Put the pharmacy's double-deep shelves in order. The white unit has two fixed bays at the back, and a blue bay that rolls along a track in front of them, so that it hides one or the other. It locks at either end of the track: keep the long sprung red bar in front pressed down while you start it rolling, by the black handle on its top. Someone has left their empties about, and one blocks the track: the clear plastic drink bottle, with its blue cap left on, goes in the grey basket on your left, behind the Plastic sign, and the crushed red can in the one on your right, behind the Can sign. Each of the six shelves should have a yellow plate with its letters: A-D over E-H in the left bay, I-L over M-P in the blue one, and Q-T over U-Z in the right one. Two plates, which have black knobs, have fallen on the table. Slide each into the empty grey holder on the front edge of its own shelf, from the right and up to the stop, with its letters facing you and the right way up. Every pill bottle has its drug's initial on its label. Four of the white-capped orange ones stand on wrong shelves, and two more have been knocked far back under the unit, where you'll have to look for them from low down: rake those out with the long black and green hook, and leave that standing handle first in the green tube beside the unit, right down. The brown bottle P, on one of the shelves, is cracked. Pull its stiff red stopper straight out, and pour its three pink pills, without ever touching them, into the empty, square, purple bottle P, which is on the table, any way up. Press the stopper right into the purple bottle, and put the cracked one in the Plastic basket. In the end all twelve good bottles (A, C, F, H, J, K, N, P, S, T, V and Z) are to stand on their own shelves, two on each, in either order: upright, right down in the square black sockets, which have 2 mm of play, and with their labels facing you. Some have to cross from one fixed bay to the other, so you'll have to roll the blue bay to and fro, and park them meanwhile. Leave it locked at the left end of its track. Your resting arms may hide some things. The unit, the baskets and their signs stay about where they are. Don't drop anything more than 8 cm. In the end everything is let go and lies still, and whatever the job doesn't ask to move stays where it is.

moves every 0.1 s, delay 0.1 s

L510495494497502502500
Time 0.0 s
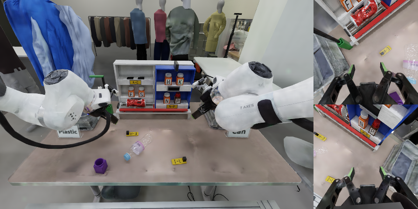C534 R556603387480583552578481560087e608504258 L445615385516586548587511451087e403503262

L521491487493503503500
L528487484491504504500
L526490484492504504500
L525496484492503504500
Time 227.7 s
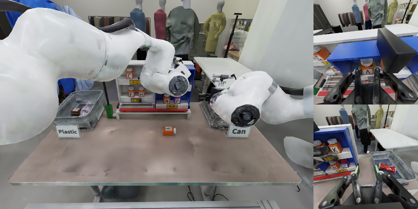C534 R571587405511535593599500489057e602504258 L520579436497534594600500503039e442522297

L500500500500500500461
L500492499500500500462
L500484499
L500485486
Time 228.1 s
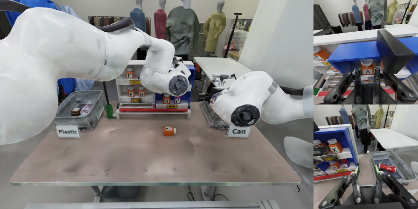C534 R571587405511535593599500489057e602504258 L521577436497534594600500503039e442522297

L500494474
L500501464
L499498465
R489491503501500500482 L494497467
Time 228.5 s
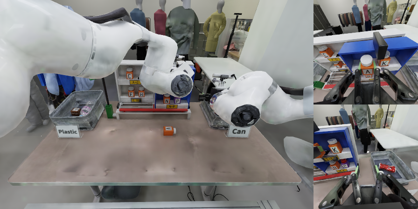C534 R571587405511535593599500489057e602504258 L521575425498534594600500502039e438517291

R479483505501499500482 L490498468
R473478506500499500484 L480497474
R476480505499499500494 L472496481
R475480506 L466497490
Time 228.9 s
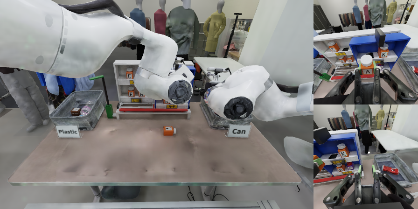C534 R563579406509534594600500490038e601504258 L516573414497534594600501503039e430511285

R474480506500499500500 L466498494
R474482506 L467498497
R475481506500499500500 L466498497
R474481507 L466497499
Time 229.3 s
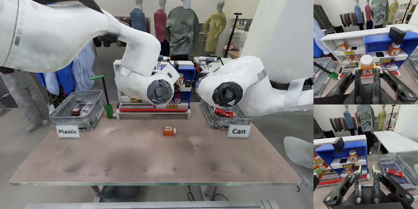C534 R551569409507534594600500492038e600504259 L500572412497534594600501503039e419507280

R475481507 L467498501
R475481507499499499500 L469499507
R475481506 L470500511
R475481507500499500500 L475501519
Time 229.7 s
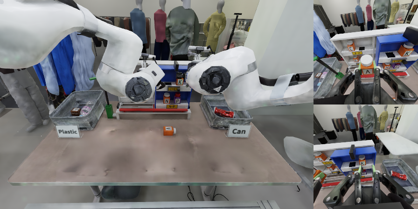C534 R541561411506534594600500494038e599504261 L488571414497534594600501503039e413505278

R474482507 L480501524
R475482507500499500500 L490502530
R476481506 L496504533
R486490504 L501503520
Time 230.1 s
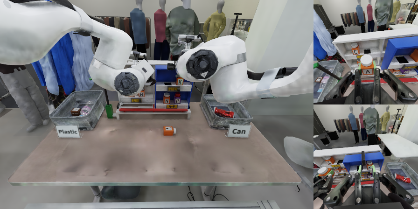C534 R531552413504534594600500496038e598504265 L480572424497534594600500503039e414506281

R496499502 L501502517
R502504501 L500500517
R501502501 L500501523
L501503514
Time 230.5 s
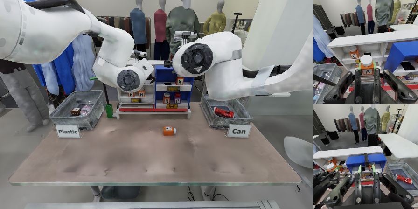C534 R528551413504534594600500495038e598504266 L480573432497534594600501503039e418508286

L501500509
L500500508
L500501511
L501502510
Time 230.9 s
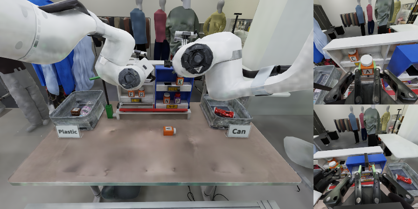C534 R528551414504534594600500495038e598504267 L480574437497534594600500503039e421510289

L500500508
L500500507
L500501508
L501501507
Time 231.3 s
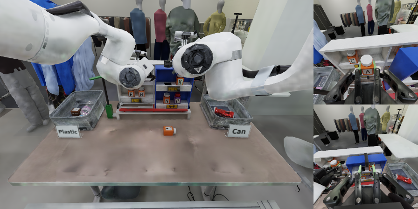C534 R528551414504534594600500495038e598504267 L480574440497534594600500503039e423511291

L500500504
hold
hold
hold
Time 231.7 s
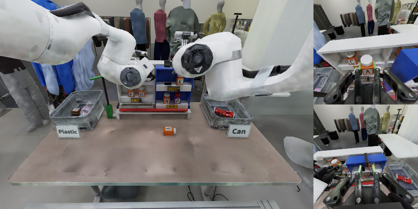C534 R528551414504534594600500495038e598504267 L480574441497534594600500503039e424512292

hold
L500500510
L500501520
L500503527
L501503524
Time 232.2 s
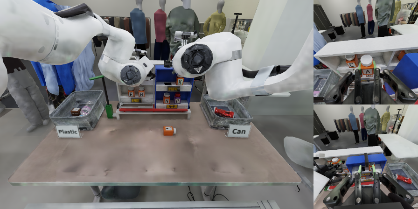C534 R528551414504534594600500495038e598504267 L479575447497534594600500503039e426514296

L501501515
L501501512
L501503511
L501503511
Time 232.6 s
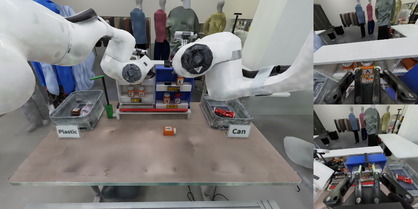C534 R528551414504534594600500495038e598504267 L479575452497534594600500503039e429517300

L501505506
L500506502
L500506501
L500507501
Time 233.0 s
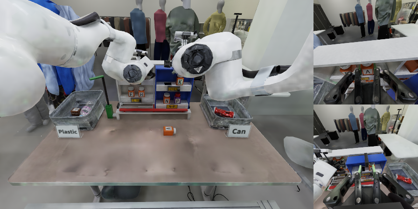C534 R528551414504534594600500495038e598504267 L480577454497534594600501503039e430518302

L501507500
L501507500
L500506500
L501503500
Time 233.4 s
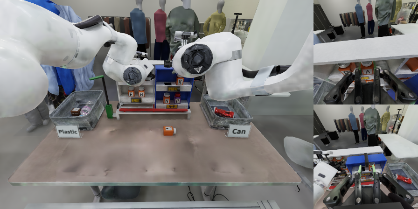C534 R528551414504534594600500495038e598504267 L480579455497534594600500503039e430519302

L500502500
L500502500
L500502500
L500502500
L500502500
L500502500
L500502500
L500502500
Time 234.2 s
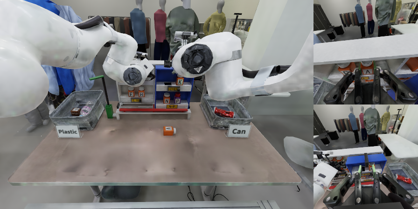C534 R528551414504534594600500495038e598504267 L480579455497534594600500503039e431519302

L500502500
L500502500
L500502500
L500502499499500500517
L500502498499500500517
L500502499499500500517
L500498500500499500510
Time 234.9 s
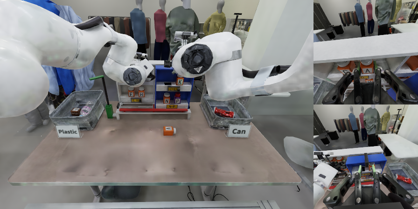C534 R528551414504534594600500495038e598504267 L480581454498535594600500502049e430519302

L501491488
L501490474
L500491464
L498492465
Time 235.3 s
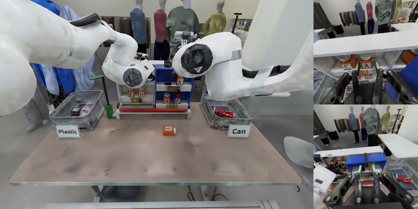C534 R528551414504534594600500495038e598504267 L480579448497535594600500503055e428516298

L499495467
L500495466
L500495466
L499495467
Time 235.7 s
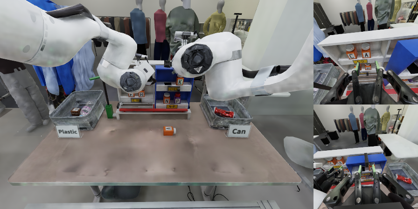C534 R528551414504534594600500495038e598504267 L481577434497535594600500503055e422510289

L499495467
L499495467
L496499467501500500460
L493503468501499500460
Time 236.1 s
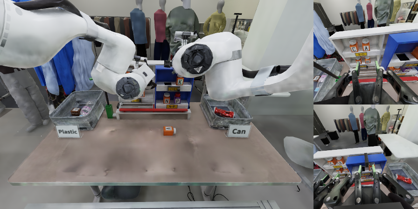C534 R528551414504534594600500495038e598504267 L481577420497535594600500503053e414506281

L487513478500498500460
L484519487499498500460
L481524497499498500468
L482524500499498500478
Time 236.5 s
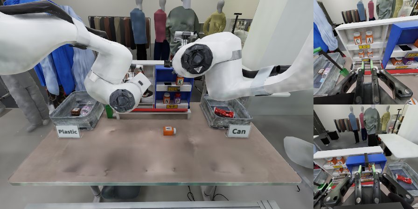C534 R528551414504534594600500495038e598504267 L475584412495536593600500505017e409505277

L483524502499498500488
L483524502499498499500
L482523502499499499500
L482524502499499500500
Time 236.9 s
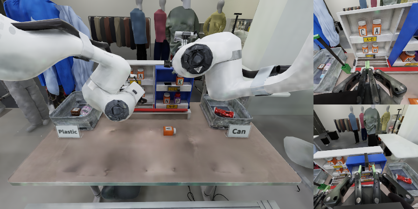C534 R528551414504534594600500495038e598504267 L466596413492539592600500509000e412506280

L482525502499498500500
L483525502499498499500
R500504512 L483524502499498499500
R501509524 L482523502499498500500
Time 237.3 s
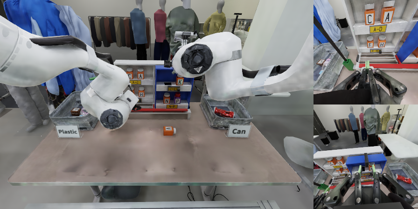C534 R528551415505534594600500495038e598504269 L458608413489541590599500512000e415507284

R501511530 L487522509
R501509527 L492522516
R499503515 L498519518
R500502509 L501515516
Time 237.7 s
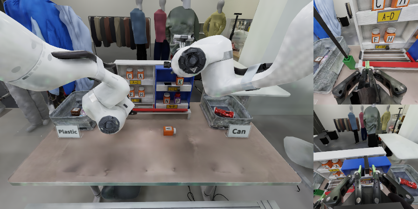C534 R529555425505534594600500495038e597505278 L454617417488542590599501513000e419509288

R500501504500500500462 L502510508500500499500
R501500502500500500462 L501511503
R501500501500500500465 L500508500
R501499501500500500475 L500503500
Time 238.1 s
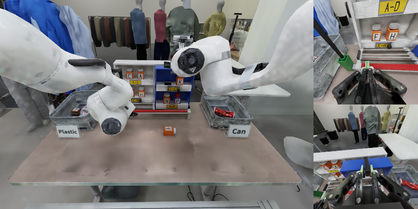C534 R529556426505534594600500495022e597505280 L454621420488542590599500513000e424512292

R500499500500499500482 L500503499
R500499500500499500482 L500503499
R495499500500500500482 L500503499
R489499500 L500503499
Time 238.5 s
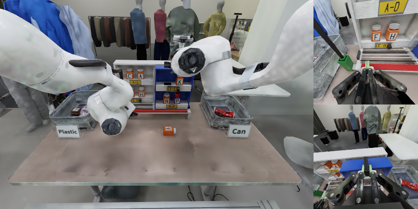C534 R529556426504534594600500496018e597505280 L454621420488541590599500513000e424512292

R484499500 L500503499
R483499500 L500503499
R479499500 L500503499
R472499499 L500503499
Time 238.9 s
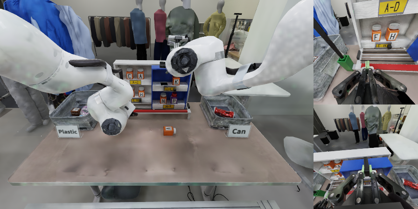C534 R523556426504534594600499496018e596506283 L454621420488541590599500513000e424512292

R466499499 L500503499
R466499499 L500503499e495500504
R467499499 L499493495e488495496
R467499499 L498482490
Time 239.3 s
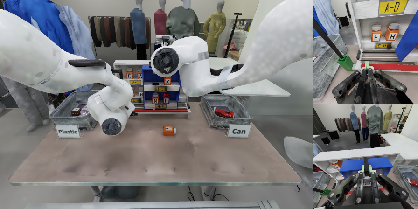C534 R510556426504534594600499496018e592508289 L454621420488541590599500513000e423511292

R467499499 L487476487498498500540
R467499499 L477477489497496500540
R466499499 L470483492496495499540
R466499499 L471484493496495499540
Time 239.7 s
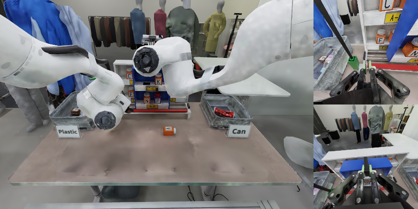C534 R497556426504534594600499496018e588512296 L448613416485545588599500517017e414508286

R466499500 L471484492496495500534
R466499500 L470484492496495500525
R467499500 L471484492497496499516
R471499500 L474487493497497499506
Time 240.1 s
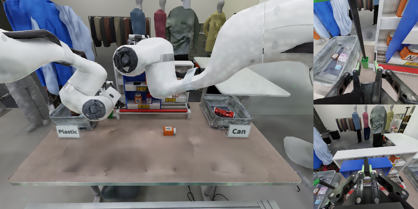C534 R483556425504534594600499496018e582517303 L435607413479550584597500524053e406505280

R480499500 L483490494498498500500
R488499500 L487492496498498500500
R493499500 L489493496499497500500
R494499500 L487492497499497500500
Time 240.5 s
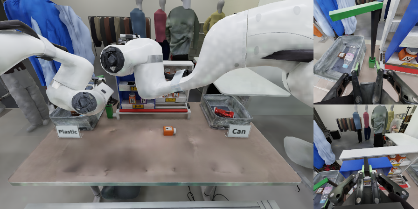C534 R476556425505534594600499495018e577521306 L427604411476553581596500529056e400504275

R493499500 L490493496
R494499500 L492494497499499500500
R495499500 L493496498
R494499500 L496496499
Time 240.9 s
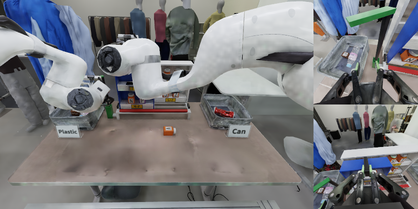C534 R474556425505534594600499495018e576522307 L424602410475554580595500530056e398504273

R492499500 L499498499
R491499500 L500498499
R493499500 L500497500
R497499500 L500497500
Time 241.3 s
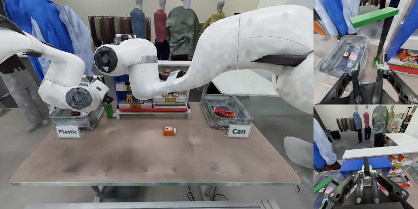C534 R472556425505534594600499495019e574523308 L423602410475554580595500530056e398504272

R497499500
R497499500
R497499500
R497499500
R497499500
R497499500
R497499500
R497499500
R497499500
R497499500
R497499500
R497499500
R498499500
R499499500
R499499500500499501518
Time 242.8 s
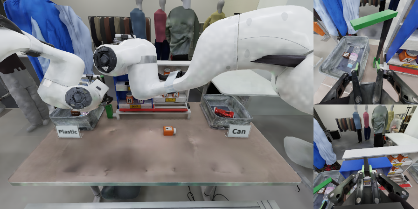C534 R472556425505534594600499495019e574523308 L423601410475554580595500530056e397504272

R500499500500499501518
R500499500500499501518
R502500500500500500510
R500496486
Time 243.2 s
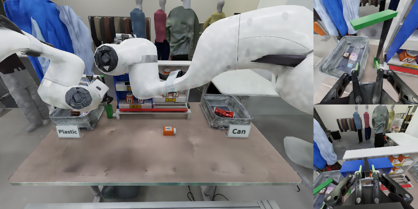C534 R471556425504534594600500496036e574523307 L423601410475554580595500530056e397504272

R499492473
R506491465499502500500
R513495468497503501500
R523505480495505502500
